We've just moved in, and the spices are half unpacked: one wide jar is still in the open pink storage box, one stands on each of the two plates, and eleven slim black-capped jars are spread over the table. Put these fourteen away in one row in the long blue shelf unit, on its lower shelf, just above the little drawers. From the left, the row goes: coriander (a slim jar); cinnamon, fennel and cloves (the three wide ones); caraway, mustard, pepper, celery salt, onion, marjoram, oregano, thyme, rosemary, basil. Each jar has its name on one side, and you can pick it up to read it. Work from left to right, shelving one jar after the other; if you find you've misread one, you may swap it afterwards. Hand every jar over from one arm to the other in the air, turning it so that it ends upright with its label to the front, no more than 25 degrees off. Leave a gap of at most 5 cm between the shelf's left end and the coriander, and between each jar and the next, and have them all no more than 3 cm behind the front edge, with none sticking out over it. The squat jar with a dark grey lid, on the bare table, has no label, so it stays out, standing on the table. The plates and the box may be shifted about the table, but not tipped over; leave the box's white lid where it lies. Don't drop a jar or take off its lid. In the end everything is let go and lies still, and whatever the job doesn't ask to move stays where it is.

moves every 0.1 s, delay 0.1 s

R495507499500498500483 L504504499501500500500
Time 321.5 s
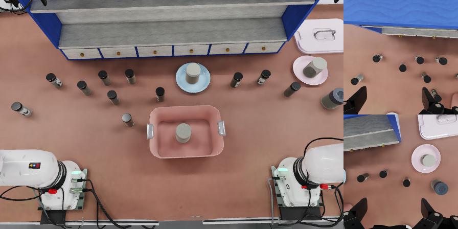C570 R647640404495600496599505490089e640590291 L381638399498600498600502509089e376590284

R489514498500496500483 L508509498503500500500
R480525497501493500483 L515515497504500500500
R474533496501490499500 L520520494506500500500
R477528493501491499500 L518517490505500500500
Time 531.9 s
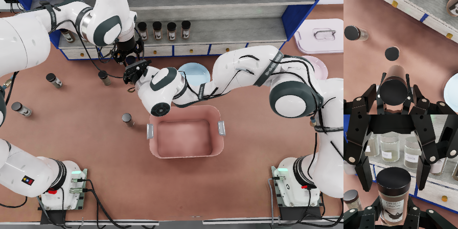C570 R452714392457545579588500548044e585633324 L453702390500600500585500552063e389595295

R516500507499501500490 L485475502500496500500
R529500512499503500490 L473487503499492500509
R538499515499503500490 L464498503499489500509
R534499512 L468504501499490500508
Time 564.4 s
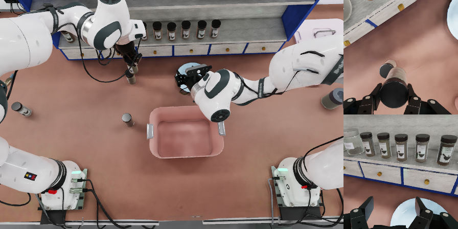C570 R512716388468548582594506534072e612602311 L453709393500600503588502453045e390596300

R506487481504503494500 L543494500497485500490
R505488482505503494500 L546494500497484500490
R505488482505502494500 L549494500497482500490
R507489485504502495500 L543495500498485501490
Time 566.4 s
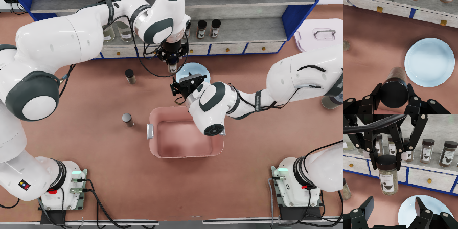C570 R509712378470545584594500533072e611600305 L499706392501600502597499525045e410611314

R498504501 L517496498498496501490
R498504501 L515496499499498501490
R498504501 L511496499
R498504500 L508497499
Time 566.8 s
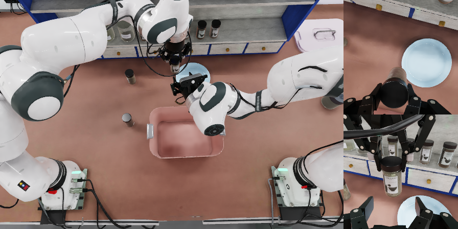C570 R509712378471545584594500533072e611599305 L502706392501600501596499528045e412613314

R497504500 L506496498
R497504500 L505496498
R497503500 L506496498
R497503500 L506497498
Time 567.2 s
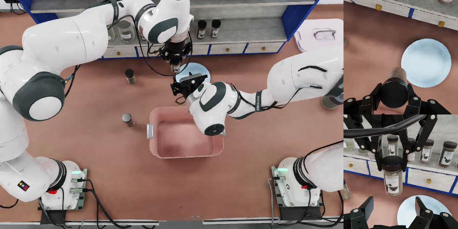C570 R509712378471546584594500533072e611599305 L502705392500600501596500528045e412613315

R497503500 L505499499
R497502501 L503500500
R497502501
R497501501
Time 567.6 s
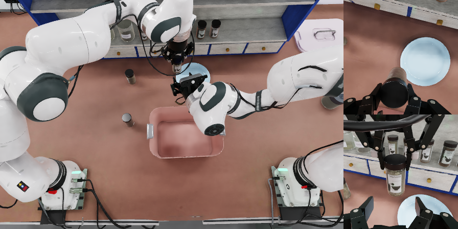C570 R509713377470546584594500533072e611599305 L504705392499600501596500528045e414614315

R497500501
R497499502
R498499502 L499499498
R499499501 L499499498
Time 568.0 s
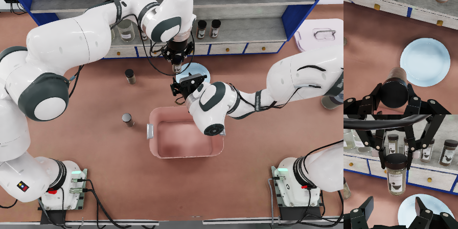C570 R509713378470546584594500533072e611600305 L504705392499600501596500528045e414614315

L499499498
L499499498
L499499498
L499499498
L499499498
L499499498
L499499498
L499499498
L499499498
L499500498
L499500498
L499500498
L499501498
R497501509 L499501498
R494502518
R491504528
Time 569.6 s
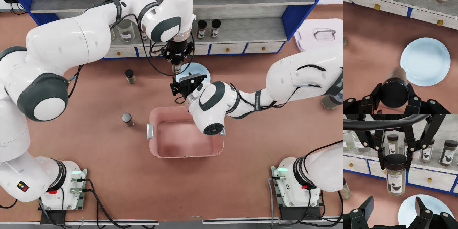C570 R509713379471546584595500533072e610600306 L503705392499600501596501528045e414614315

R488506533
R486508533
R486509531
R487507526
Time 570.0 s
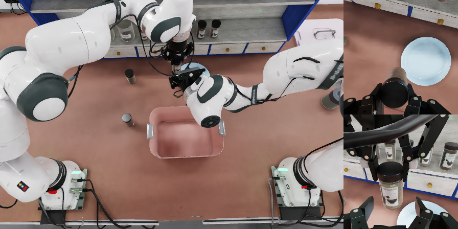C570 R507713388472545584595501531072e609603310 L503705391499600500596501528045e414614315

R489506522500498498500
R491504517501498498500
R492502513501497498500
R494501509501497498500
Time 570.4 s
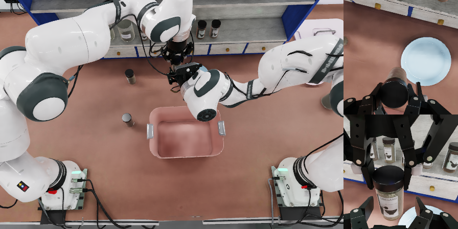C570 R504715392472546584595501531072e608605314 L503705392499600500596501528045e413614315

R495500506501497499500
R496500504
R497500504
R497500504
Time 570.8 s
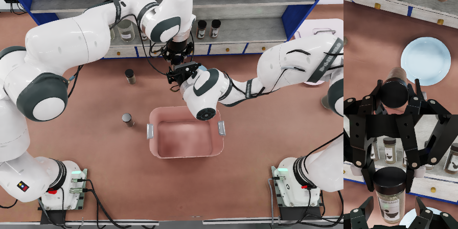C570 R504715393471545584595501532072e607606315 L503705391499600500596500528045e413614315

R498500504
R499501503
R500501502
R500500501499500499460
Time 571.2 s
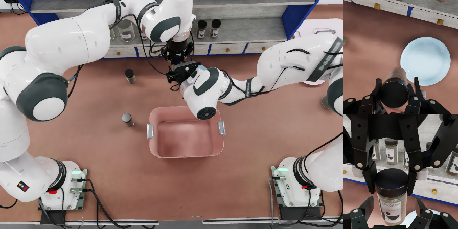C570 R503715394470545584594500533072e607606316 L503705392500600500596500528045e413614315

R500500499500500499460
R499499499500500500460
R500499498500501500460
R501500499500501500460
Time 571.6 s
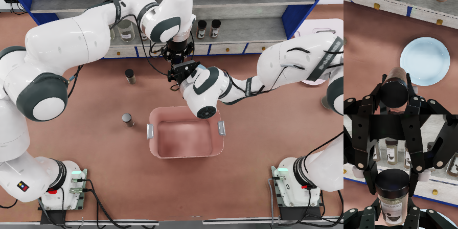C570 R503715394470545584594500534044e607607316 L503705392500600501596500528045e413614315

R501500499500501500460
R501500499500501500460
hold
hold
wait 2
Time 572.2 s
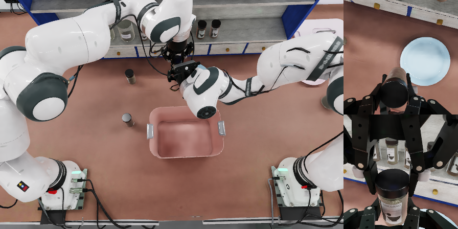C570 R503715394470545584594500534044e607607316 L503705392500600501596500528045e413614315

L500500500499500500519
L500500500499500500519
L500500500499500500519
L500500500499500500512
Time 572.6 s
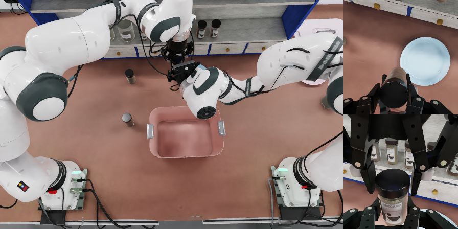C570 R503715394470545584594500534044e607607316 L503705392500600501596500528063e413614315

R502500500
R503500501
R502500501
R502500501
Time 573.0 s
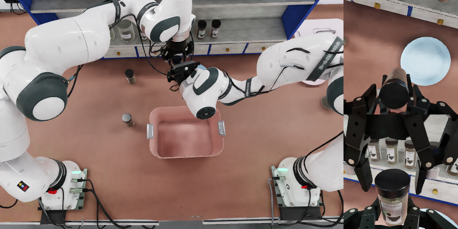C570 R503715394470545584594500533044e607607316 L503705391500600500596500528063e413614315

hold
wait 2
L501490501
L501482501
L498473499501503500500
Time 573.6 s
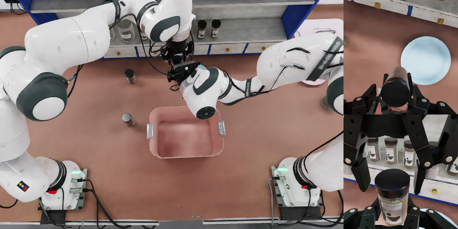C570 R503715394471545584594500533044e607607316 L503703391500600499596500528063e413614315

L495468496501506500500
R507499503 L486478488501513500509
R515499506 L479490481500519500509
R527499513500501500490 L473503476500522501508
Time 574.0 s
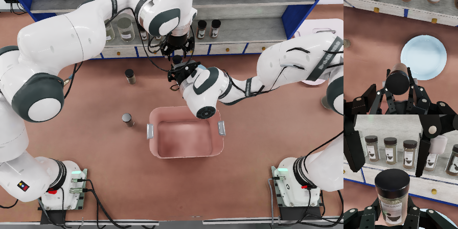C570 R504715395471545584595500532044e608607316 L502696390500600500599500517072e411611313

R537497516500501500490 L469512473500523501500
R533494513 L474512478501517500500
R535490513501500501490 L476511480502516499500
R537488513 L477509481502516499500
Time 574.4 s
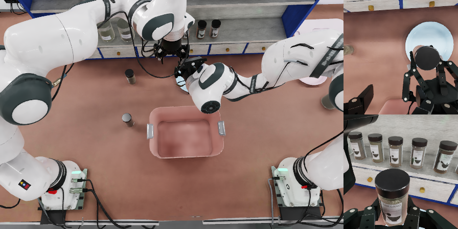C570 R514718401476548585596499528044e611606317 L496699384499600498600501496072e407607310

R539488513502499502490 L477509481502516499500
R543488516502500503490 L476509478502517499500
R545489518502500503490 L476509478502517499500
R543489516502500503490 L476509479502517499500
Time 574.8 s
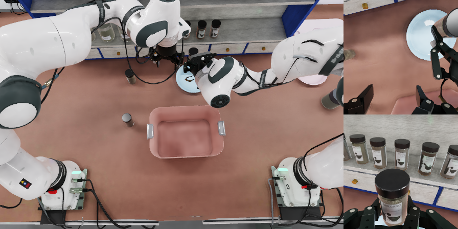C570 R526717408478548585596498526044e615603316 L492701380499600498597501478072e403603306

R543490515502500503490 L475509480502517499500
R543490514502500503490 L475509480503517499500
R541490513502500503490 L476508481503517498500
R542490513502500503490 L476508480503517498500
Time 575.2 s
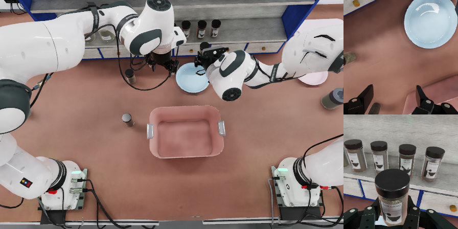C570 R539716415481547586597498523044e619602315 L487704375499600498592500460072e400600302

R542490514502500503490 L475508480502517498500
R541490513501500503490 L475508481502517499500
R542491514501500503490 L475508481503517499500
R542491514 L476508481503517499500
